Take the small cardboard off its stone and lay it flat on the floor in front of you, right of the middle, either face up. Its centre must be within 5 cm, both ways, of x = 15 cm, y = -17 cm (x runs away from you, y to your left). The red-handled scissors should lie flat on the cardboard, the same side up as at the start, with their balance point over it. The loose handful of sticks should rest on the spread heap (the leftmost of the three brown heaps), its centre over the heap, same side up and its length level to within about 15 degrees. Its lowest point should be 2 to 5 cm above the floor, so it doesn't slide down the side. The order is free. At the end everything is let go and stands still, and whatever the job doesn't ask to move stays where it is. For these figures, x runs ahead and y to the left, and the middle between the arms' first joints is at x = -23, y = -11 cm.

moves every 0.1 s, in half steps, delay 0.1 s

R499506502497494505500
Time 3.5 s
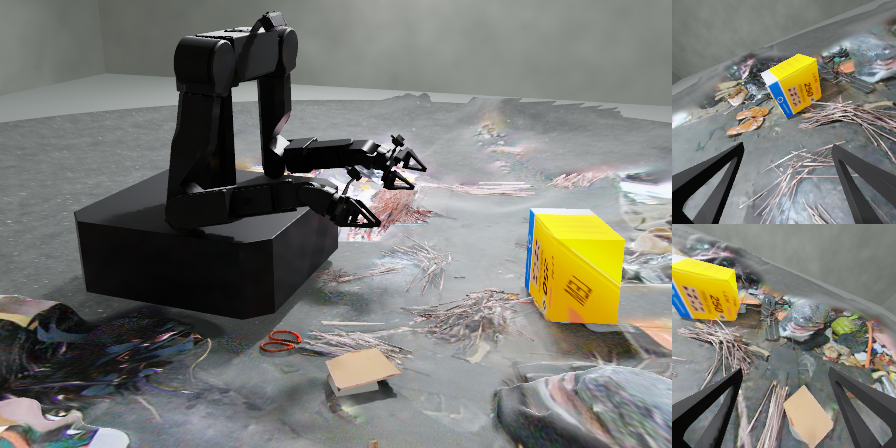C520 R525642641589532469479469407099e405640660 L562645748587536468457529415099e458641808

R498512501491490512500
R496520499484484521495
R498522501479478523495
R498522499477476523493
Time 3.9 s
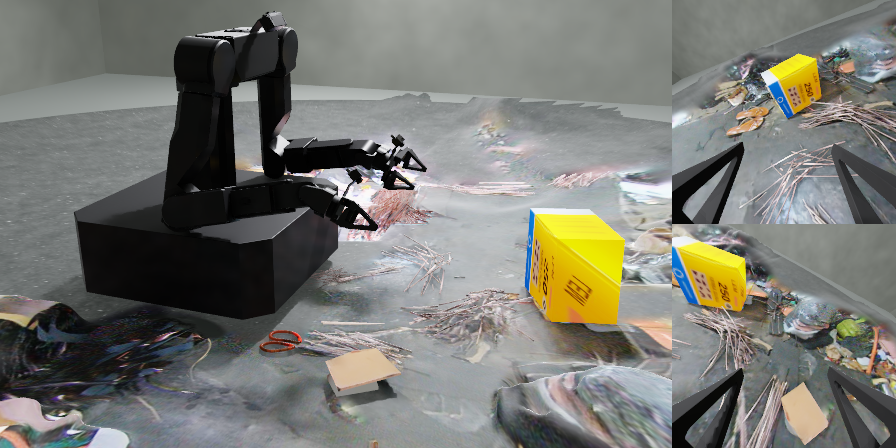C520 R525645643589539476492461408096e405639655 L562645748587536468457529415099e458641808

R496526499479478525500
R496528499479478525494
R498526499479478525500
R497528495479478525494
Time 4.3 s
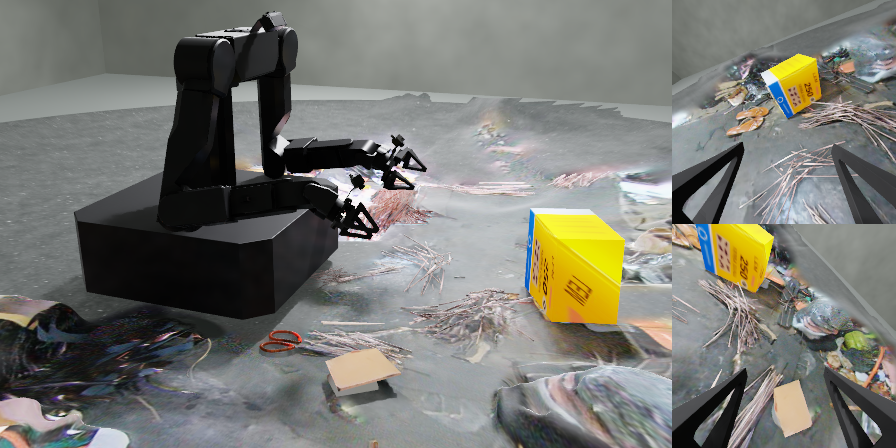C520 R524651645583553485518448417087e407633643 L562645748587536468457529415099e458641808

R499526498477476525500
R497528495477478525494
R499526498479478525500
R497528497479478525494
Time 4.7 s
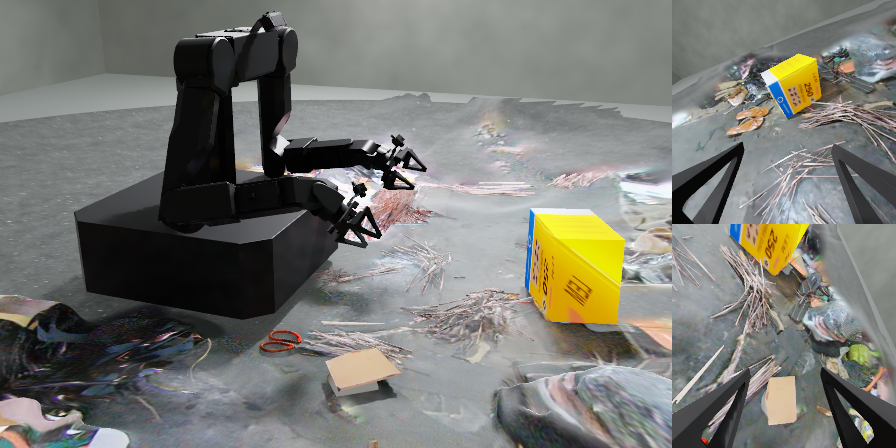C520 R523656646575566491542442431079e411628634 L562645748587536468457529415099e458641808

R499526496479478523500
R497528495479478525494
R497526495477478525500
R497524495477478523494
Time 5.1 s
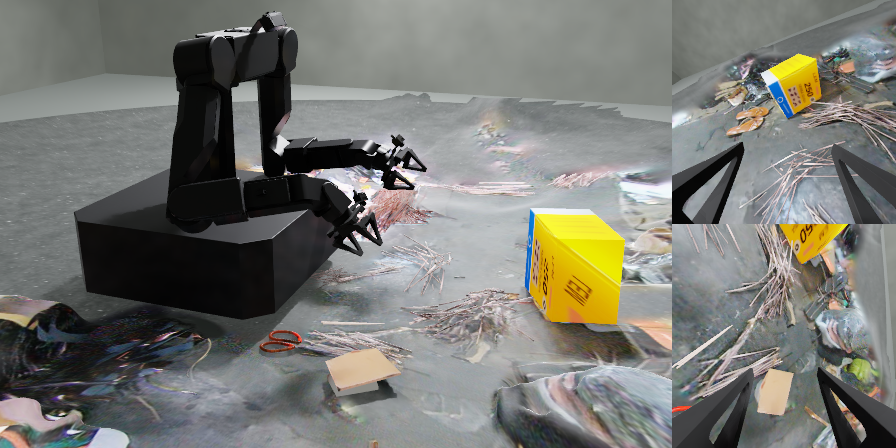C520 R522661648564576493563442448071e418624628 L562645748587536468457529415099e458641808

R497526497479476523500
R497528497480476521494
R497528495479476517500
R492530498481474518495
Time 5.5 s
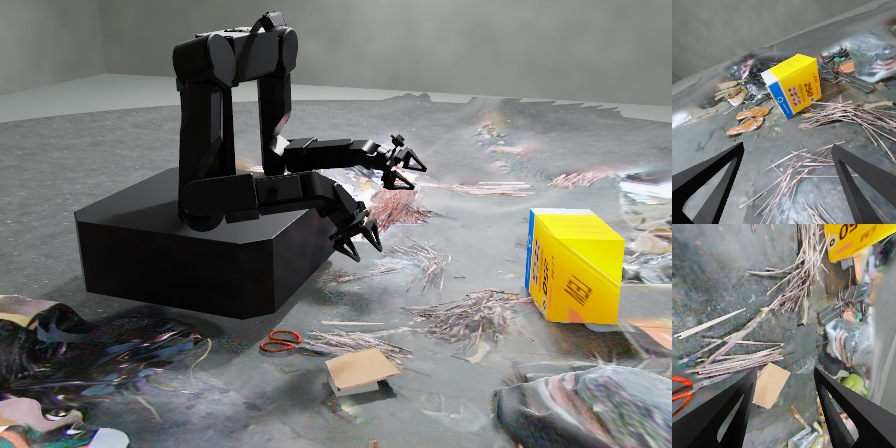C520 R521666649554584493579447470063e426620624 L562645748587536468457529415099e458641808

R492532500481472518500
R494528498482470514500
R491528502482470514500
R489530501482470514495
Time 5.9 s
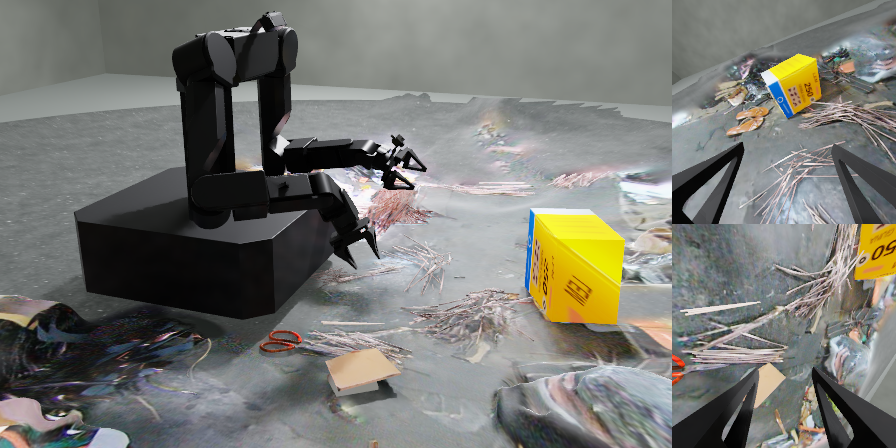C520 R520672651547588495588452492061e431616621 L562645748587536468457529415099e458641808

R490532506484468512495
R491530504485466510494
R487532503485466508500
R487532501485466508500
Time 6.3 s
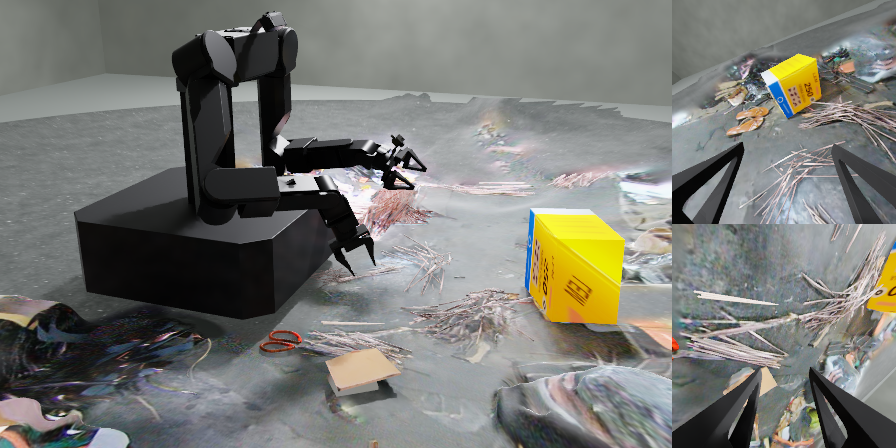C520 R518678654542591498589459519053e438612618 L562645748587536468457529415099e458641808

R484534504487464509500
R489530503486464507500
R489530503485466508500
R488532505485466508494
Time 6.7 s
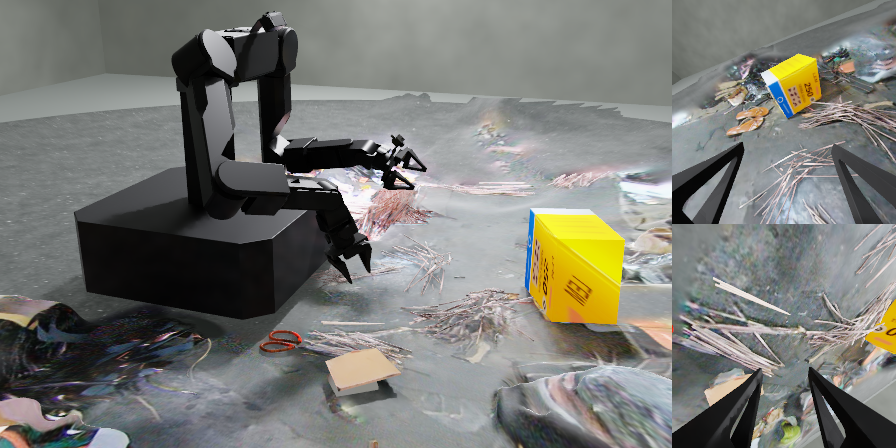C520 R515684657537593501583467545052e445607616 L562645748587536468457529415099e458641808

R492532508486464507494
R489532510488464507494
R491532512488464507500
R493530517488462507500
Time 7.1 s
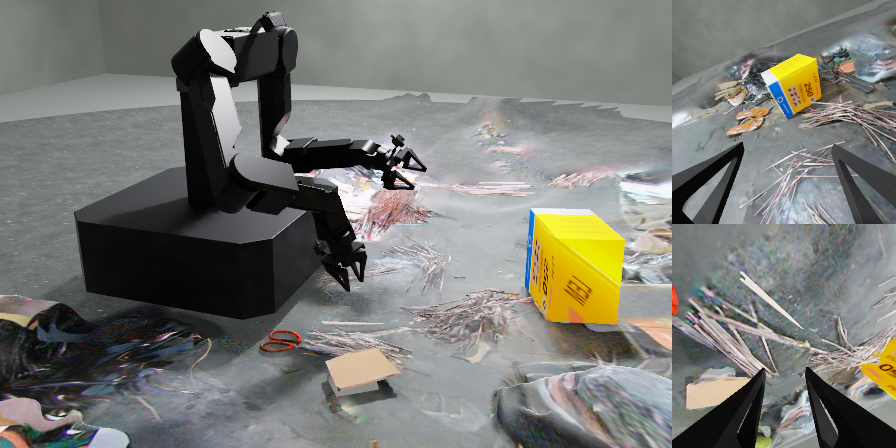C520 R512690658531595501569476568045e452602616 L562645748587536468457529415099e458641808

R495530519488462507500
R495530517488462507500
R496530515488464507500
R496530515488464505493
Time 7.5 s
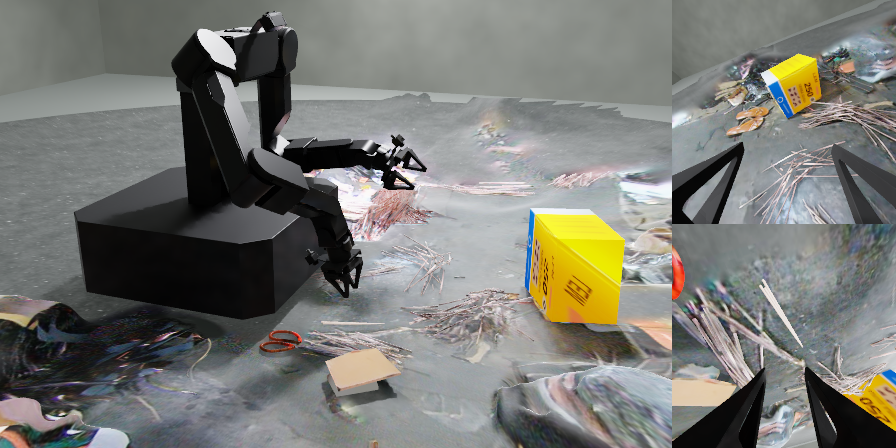C520 R510696661525597502549485586044e460600619 L562645748587536468457529415099e458641808

R496530515488462505493
R498520508493478504500
R500516506493482502500
R502516507493478502500
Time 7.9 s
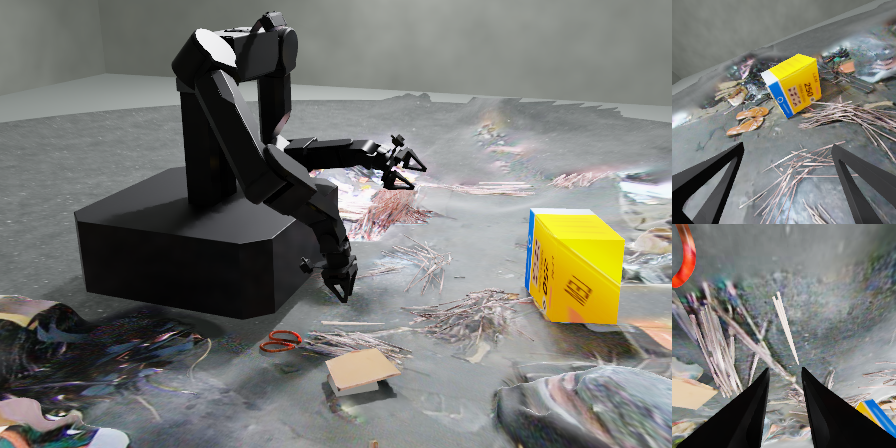C520 R508702663521598501529493595037e467599623 L562645748587536468457529415099e458641808

R501518513493476502500
R506510510496486501500
R505508505496490501500
R507508504494486500500
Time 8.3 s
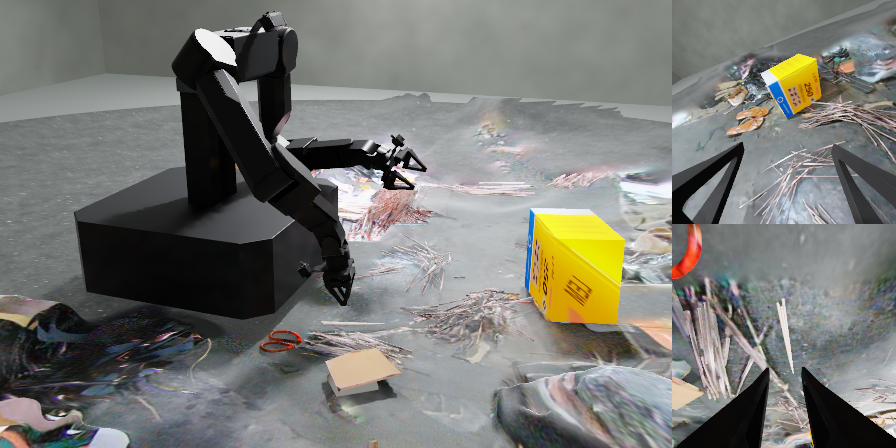C520 R506705665518598500518496598037e471599626 L562645748587536468457529415099e458641808

R506512510494482500500
R505512514496482501500
R504510509496486501500
R508504502496492499500
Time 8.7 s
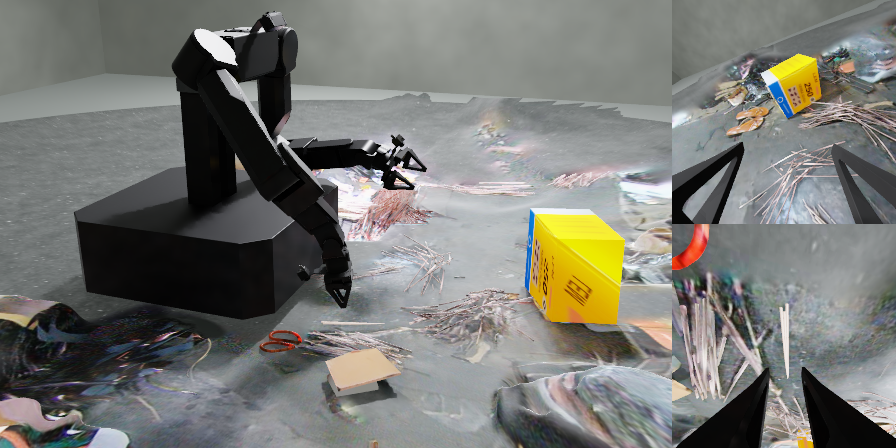C520 R506707666516599499508500600037e473599628 L562645748587536468457529415099e458641808

R510500501
R510498503
R509498505
R509498505
R509498505
R507498504
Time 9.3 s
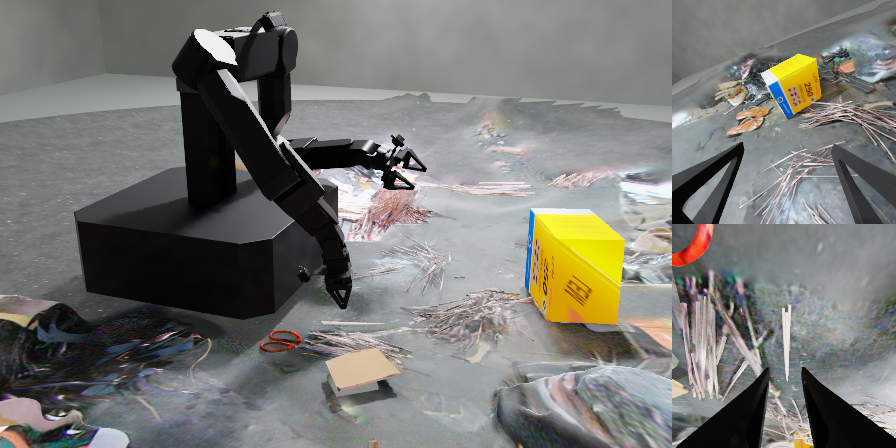C520 R506707666516599498506501600037e474599629 L562645748587536468457529415099e458641808

R504500501
hold
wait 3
R506516502500500500495
R508534500500500500495
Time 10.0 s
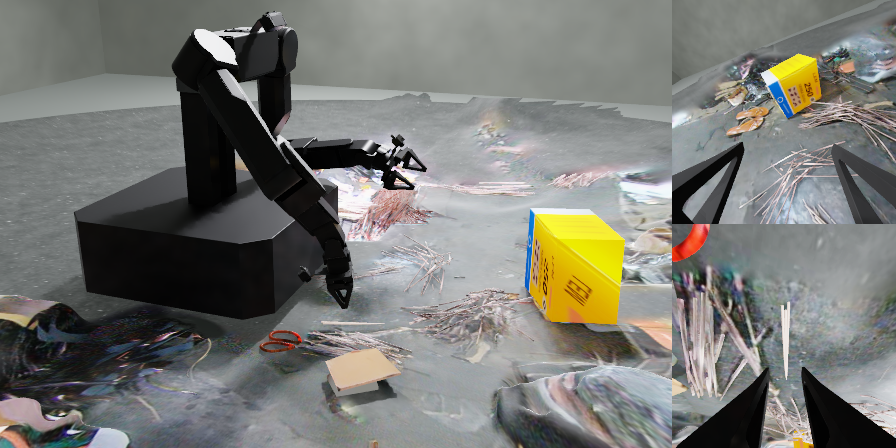C520 R507707666516599499505501600036e474600630 L562645748587536468457529415099e458641808

R509548498
R497556497
R495550495499500502500
R498532493e486526513
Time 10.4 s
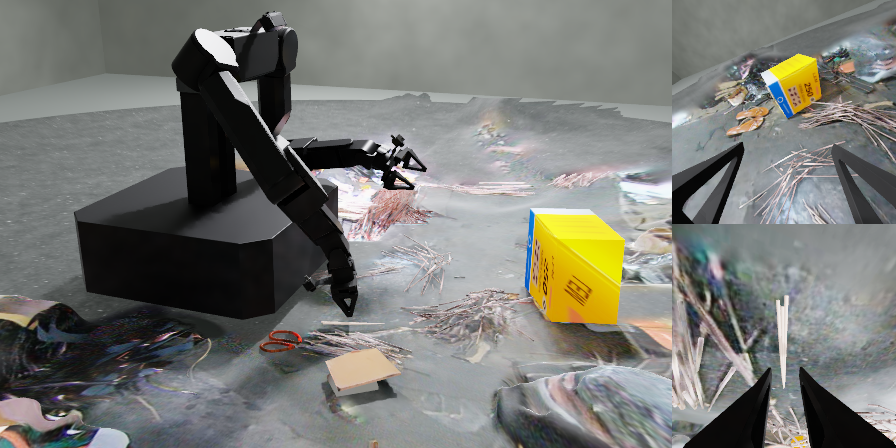C520 R510715667517598500504500600032e476604634 L562645748587536468457529415099e458641808

R496526491e485524508
R490526497
R492526498
R496520501
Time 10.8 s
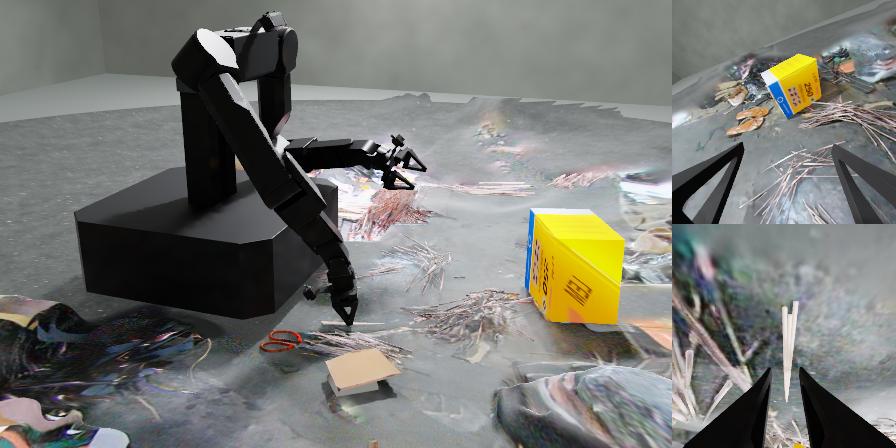C520 R510720666517598499503501600032e474608637 L562645748587536468457529415099e458641808

R495516503
R493516502
R494520500
R494526500
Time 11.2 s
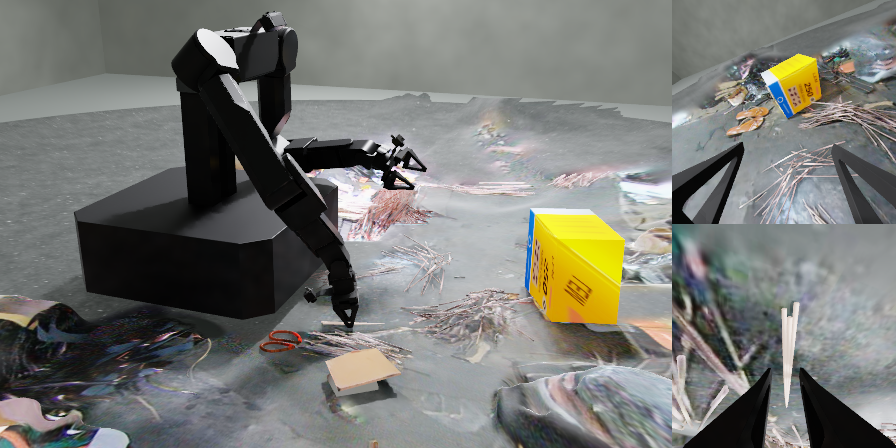C520 R510721666517599499503500600031e474608638 L562645748587536468457529415099e458641808

R491526502
R491526502
R492526500
R493526502
R492526500
R492526500
R494526500
R493526502
R491526502
R493526502
R493526502
R494526500
R491526502
R493512502
R493498502
R492498500
R493498504
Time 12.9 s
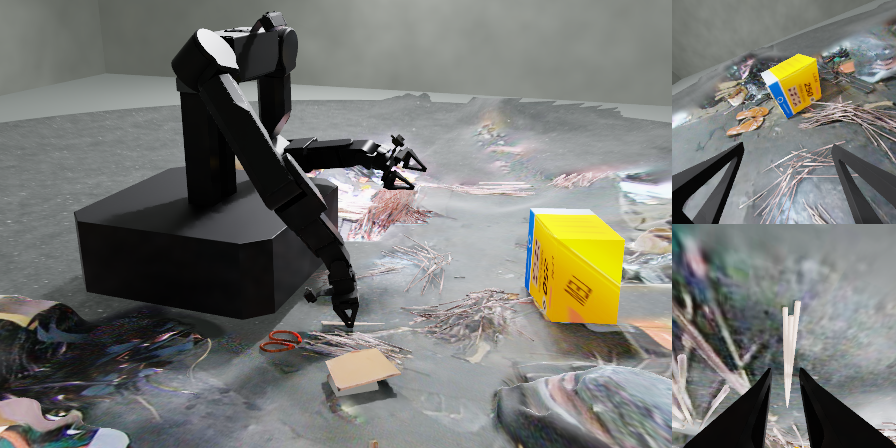C520 R510721665517598498504501600031e474608638 L562645748587536468457529415099e458641808

R492500506
R492500506
R491500504501500502469
R491500504502502501469
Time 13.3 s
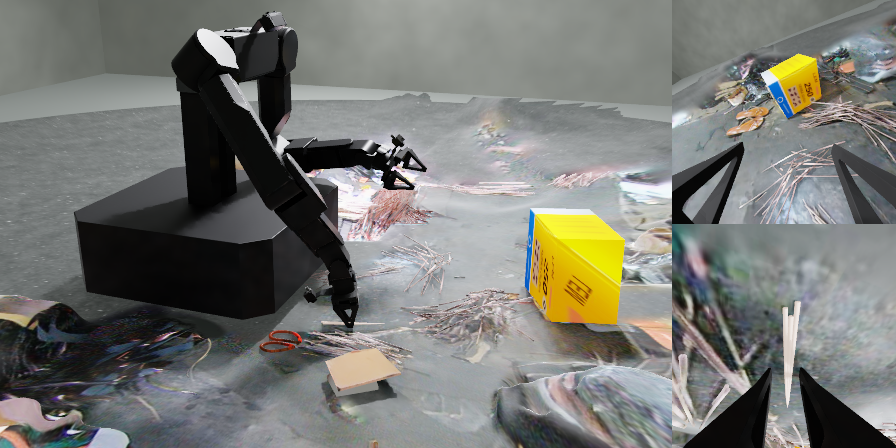C520 R510721666517599498504501600024e474608638 L562645748587536468457529415099e458641808

R495500505502500501484
R496502501501500502492
R495502497499502502492
R497502497500502500492
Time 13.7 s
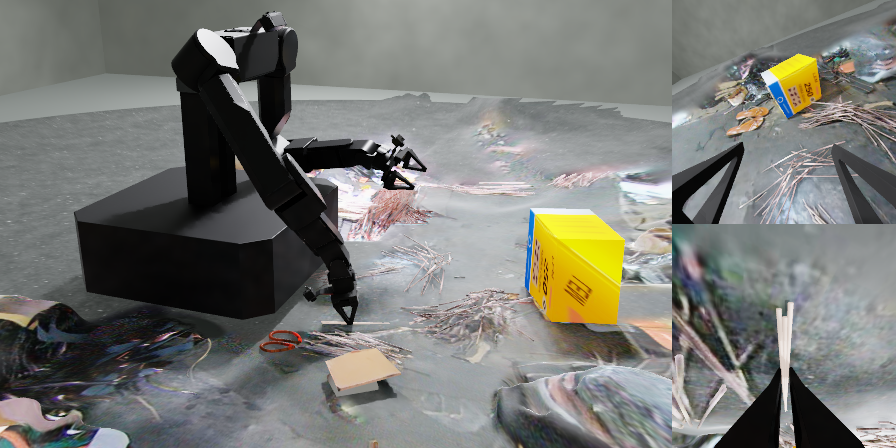C520 R510721667517599499503500600009e474609638 L562645748587536468457529415099e458641808

hold
hold
R499500496
hold
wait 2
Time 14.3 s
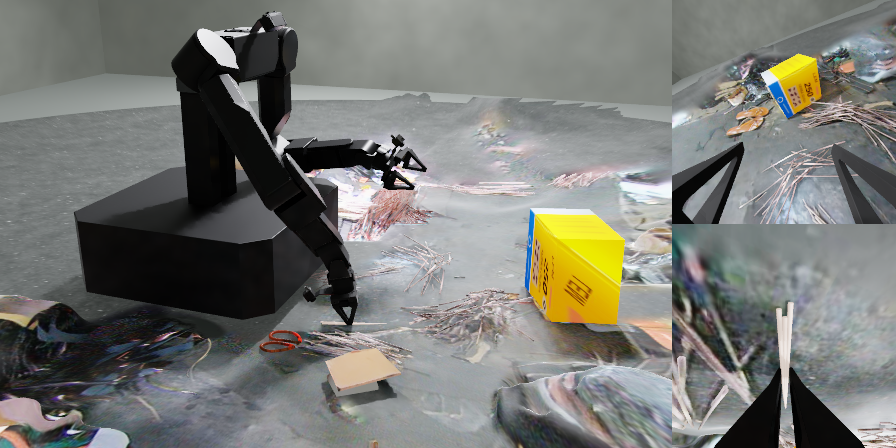C520 R510721666517599499504501600009e474608637 L562645748587536468457529415099e458641808

hold
R500486500 L499506496503508505500
R500470500 L496510491508514508500
R504444507500496500493 L499510496512518509494
R516422510501494498492 L501508488510522511494
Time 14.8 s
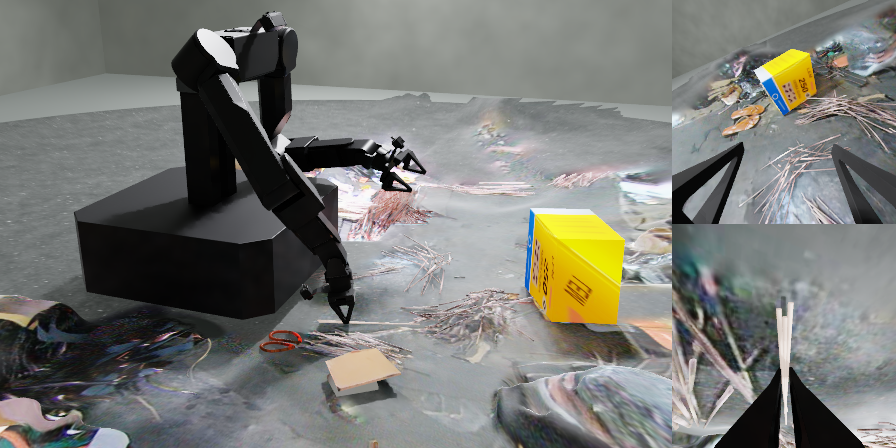C520 R507719666515599498505501600009e473607635 L561647746583541463449529419098e459640810

R521418516503490497492 L503508490510520509500
R513424522502486499493 L501514490511522511500
R506428522502484501493 L497520487513524514500
R511440522502486499492e504468478 L504514493512518509500
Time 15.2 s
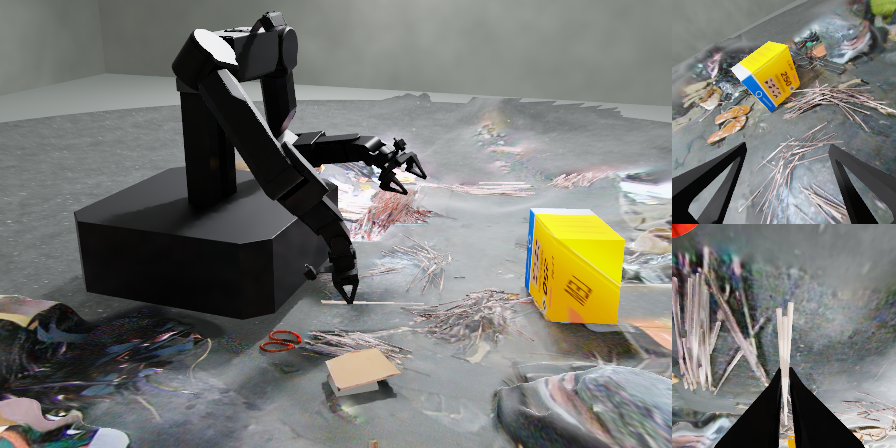C520 R510704668516599499500501600009e475598629 L559649743572551453434529431093e466637816

R518456524501478496492e509474490 L503516490513520512492
R517470527502470499493 L496522484514528516492
R522480535500462500493 L501522488516530517491
R534484534499460496493 L505524491518530517500
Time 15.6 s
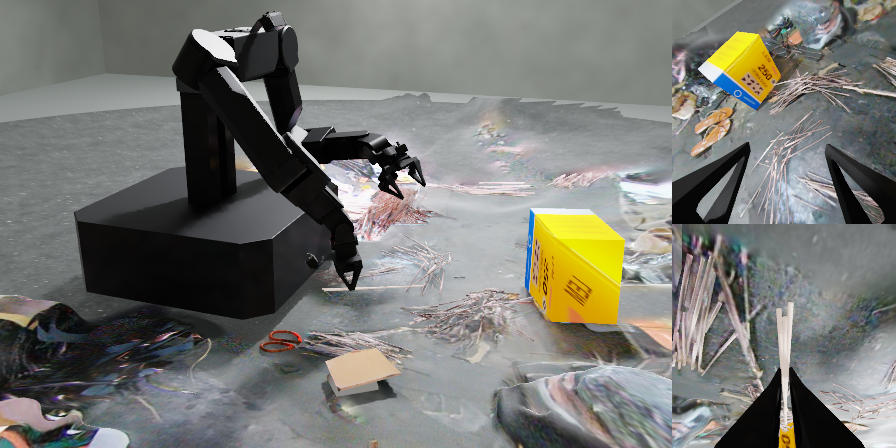C520 R511697671515599503484500599009e477593628 L557653740556563446420527447084e475633819

R534492544499460498493e526496526 L501526488518530517493
R530498533496462499493e519502522 L501526490518528517495
R534498528501466498492 L501526490518528519493
R531498529499464498493 L503526490518530519495
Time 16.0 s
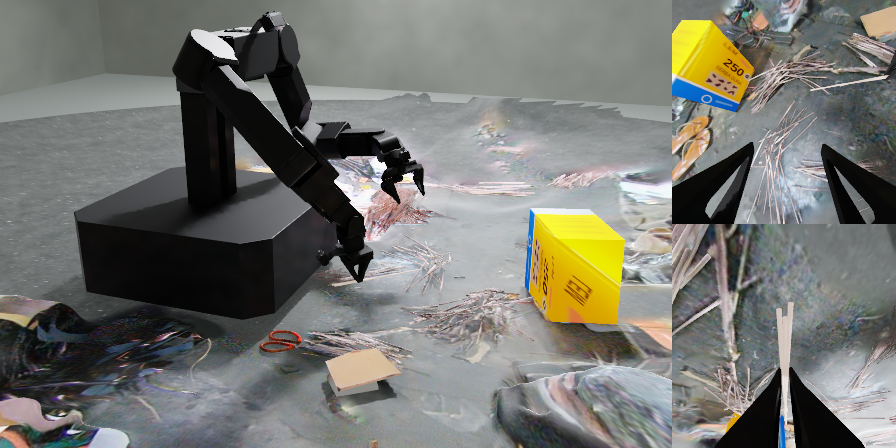C520 R516696680514599509453498588009e483591632 L555658736531577444406519473074e489628820

R535496530497462497492 L503528490518530517493
R540492527497462497493e520498524 L502530492518528517500
R539494523495462497492e513506522 L501534490519528515493
R538496529501468498493 L501534488518528511495
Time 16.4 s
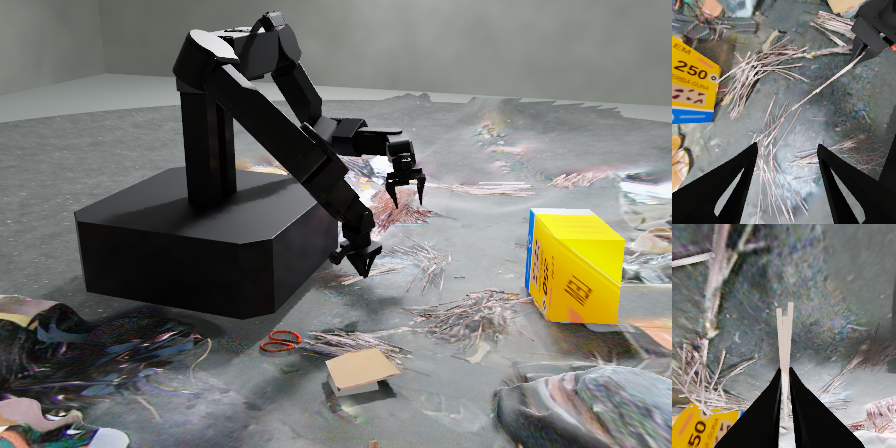C520 R521695685512599512432500573009e487590636 L553662733512584448401511495066e500623817

R523502521499480498492 L498532483516530510493
R518500509497492497492 L496534478516530509500
R511498497e491510495 L495536472517530507492
R512498493e489510493 L495538472518532503495
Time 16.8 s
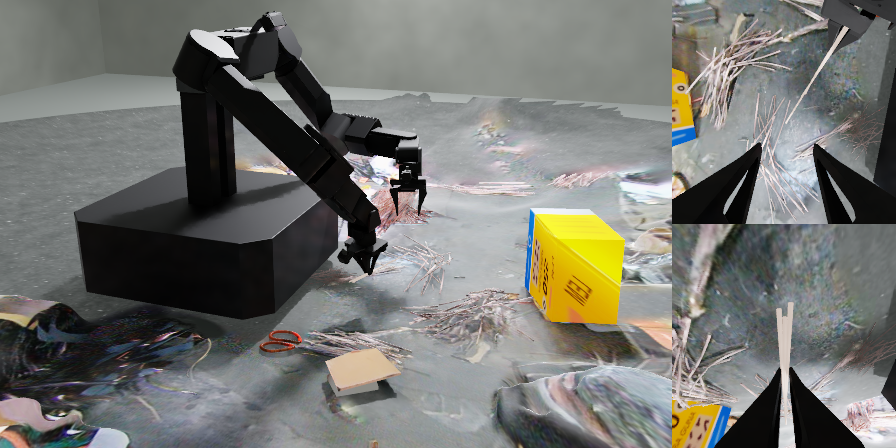C520 R523695689510599512422500563009e488591639 L552669730495591459402504521055e511618809

R509498498 L495540472516534500492
R500502494 L496538470517534498495
R503500495 L495534472515530498492
L497528474511526497495
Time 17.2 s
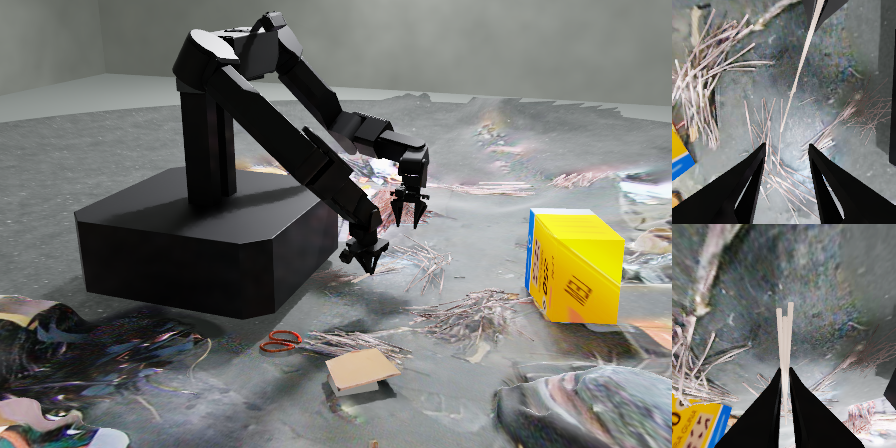C520 R524695689511599513423500564009e487592638 L551677725488595472411502545045e519615799

R504498499 L496524482511520497500e535470464
L498514491507512498500e528472481
L500510494507512498494
L503512495507510498494
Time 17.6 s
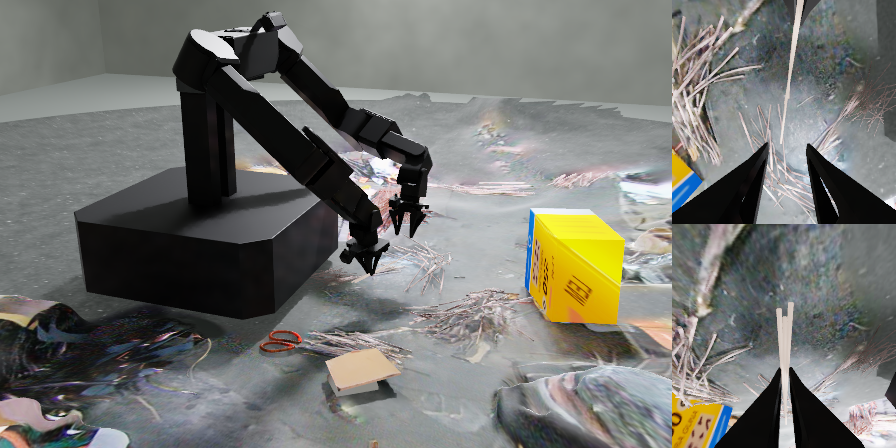C520 R524695689511599513423500564009e487592638 L549680722487596477416501555041e524611793

L502512492507510498500
L500510485505512497500
L499510487505512497500e522476473
L501510490507512498500e522472473
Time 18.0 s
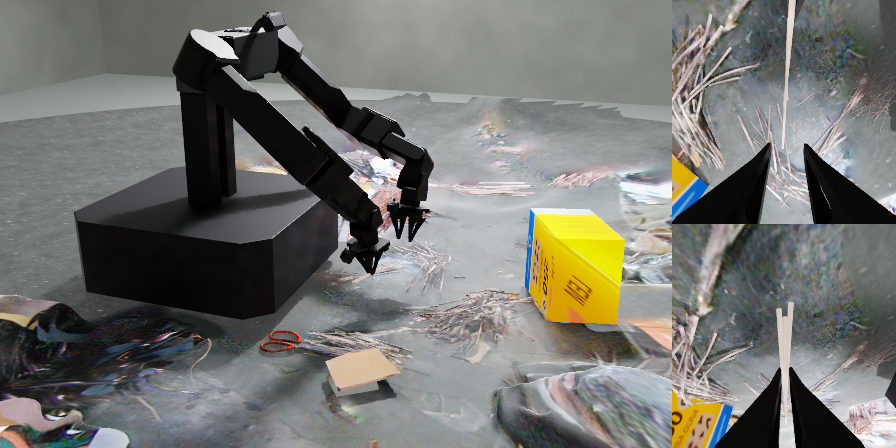C520 R524695689511599513423500564009e487592638 L549684720486597481421501561036e526609789

L505506497507508498500
L506502500
hold
hold
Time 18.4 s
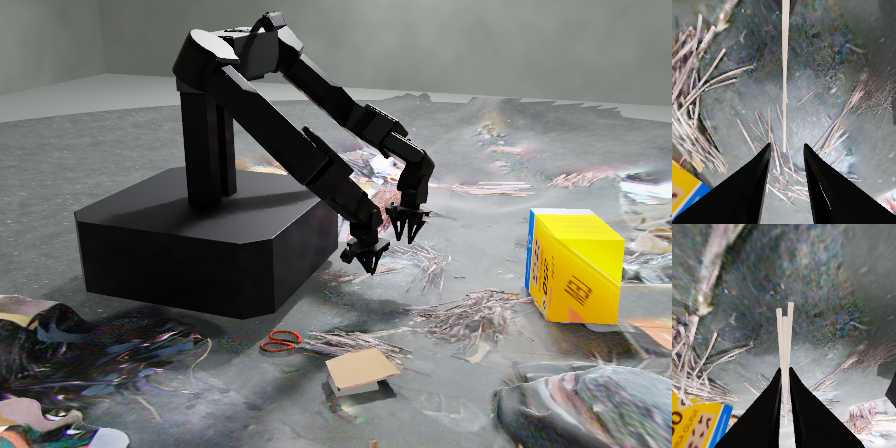C520 R524695689511599513423500564009e487592638 L549684720486598484423500564036e528606786

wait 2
L500514494
L498528491
L498536493
L499532496502498501500
L501528498
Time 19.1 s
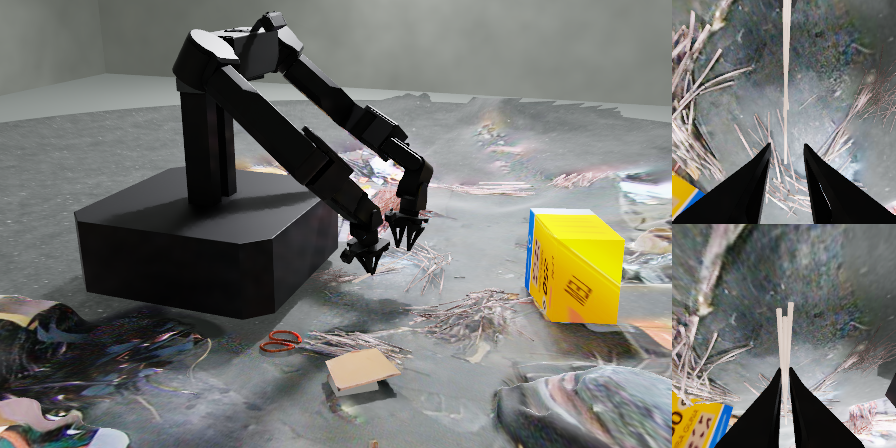C520 R524695689511599513423500564009e487592638 L548690718486598484423500564036e528607783

L502522501
L502514501
L502512501
L502512499
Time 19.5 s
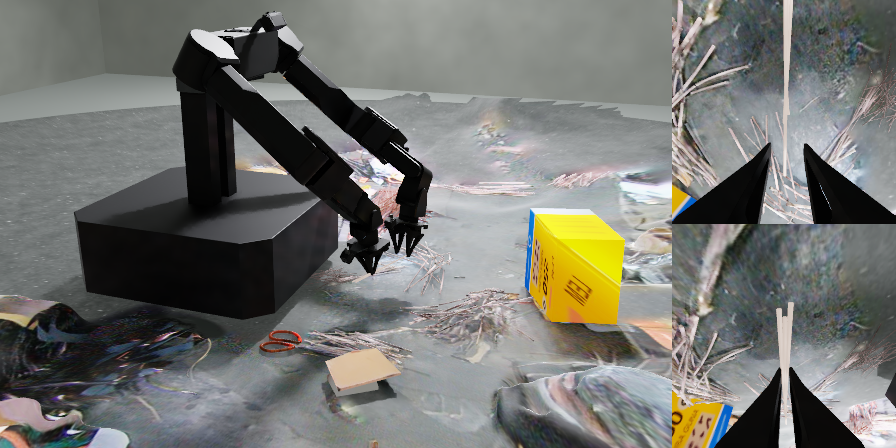C520 R524695689511599513423500564009e487592638 L548693718486598484422499563036e528607780

L501514498
L501514498
L500512500
L502506501
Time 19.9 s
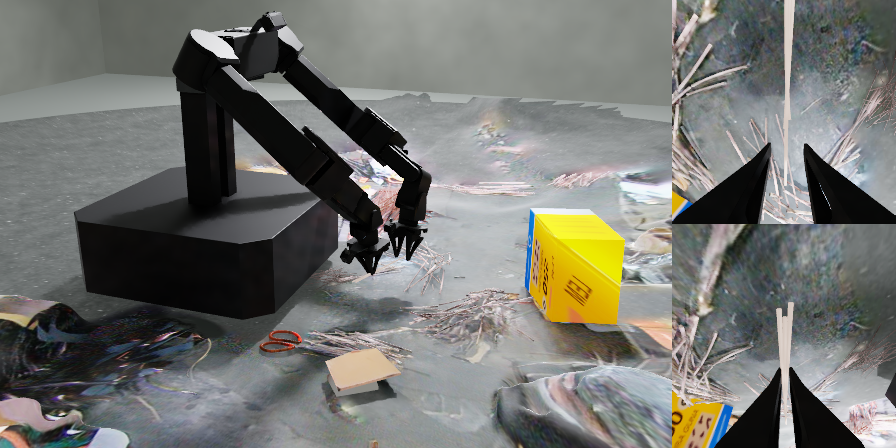C520 R524695689511599513423500564009e487592638 L548696717486598484422499563036e528607778

L501504502
hold
hold
L502500501501500498464
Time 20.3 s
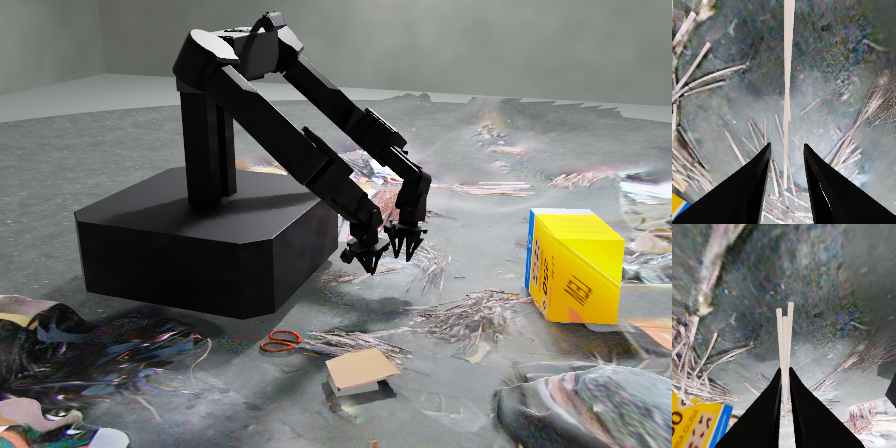C520 R524695689511599513423500564009e487592638 L548696717486598484422499563036e528607778

L502500501501500498464
L500500500500500500479
L500500500500500500492
L500500500500500500492
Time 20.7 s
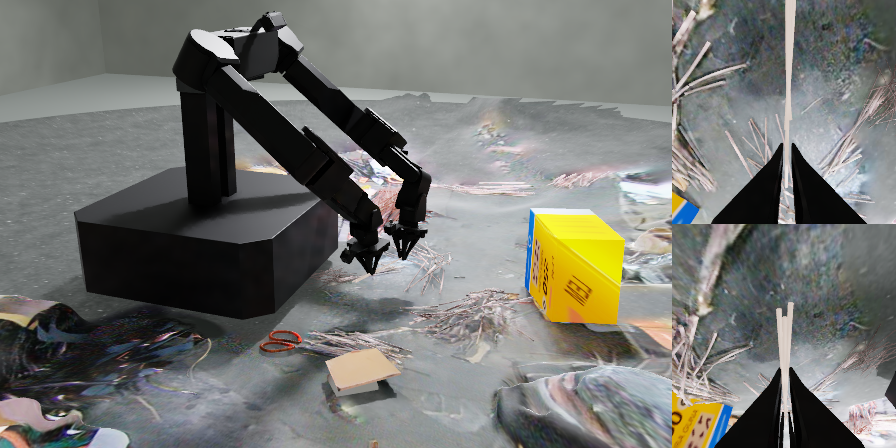C520 R524695689511599513423500564009e487592638 L548696717486598484422499563009e528607778

L500500500500500500492
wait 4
R500500500500500500527
R500500500500500500527
R500500500500500500522
R500500500500500500505
hold
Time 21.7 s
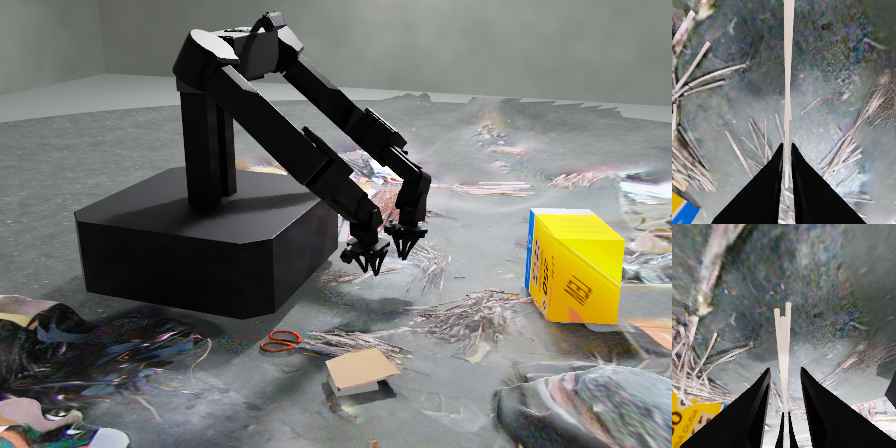C520 R524695689511599513423500564034e487592638 L548696717486598484422499563009e528607778

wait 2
R496484493
R492466485
R486450469 L509500521501494498492
R488440461 L516502542499490496492
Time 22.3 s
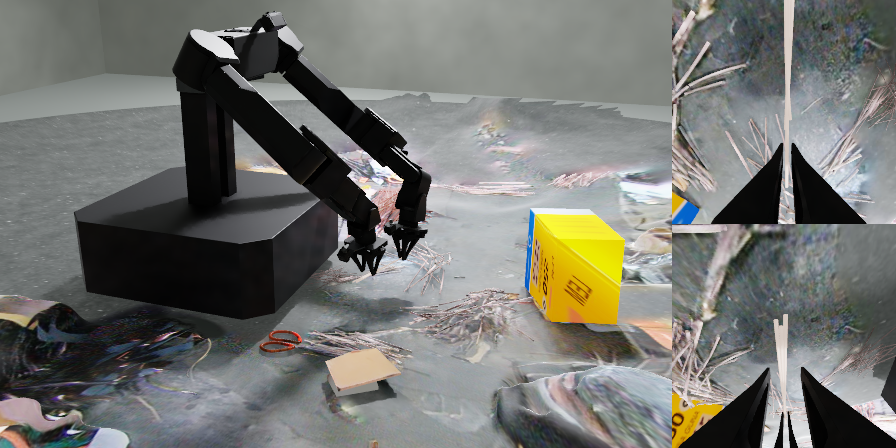C520 R522692686510599512423500564035e486590635 L548696717487598485422499563009e527607779

R487452470 L515498543499490498492
R484466469 L511506559501488498492
R479472463 L511504559499484498492
R479468449 L516502571499484496492
